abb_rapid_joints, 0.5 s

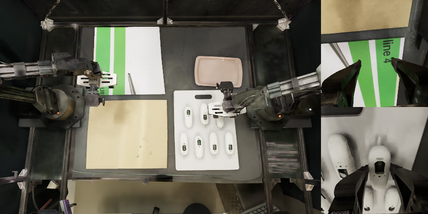R joints 7 -11 55 2 44 95, -39 -246 30, -3 3 -100, 2 -100 -3, 37. L joints 18 -20 47 0 63 107, 76 257 92, -1 -1 -100, 0 100 -1, 56. Camera -218 16 986, 22 0 -98, 0 -100 0
T_ROB_R: MoveAbsJ [6.9,-11.3,55.0,2.4,44.4,94.6], vmax, fine, tool0;
T_ROB_R: g_MoveTo 37.2;
T_ROB_L: MoveAbsJ [17.5,-20.4,46.9,0.4,62.6,107.1], vmax, fine, tool0;
T_ROB_L: g_MoveTo 55.7;

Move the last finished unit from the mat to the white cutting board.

T_ROB_R: MoveAbsJ [6.9,-9.9,56.1,2.3,43.7,94.7], vmax, fine, tool0;
T_ROB_R: g_MoveTo 30.5;
T_ROB_L: g_MoveTo 56.3;
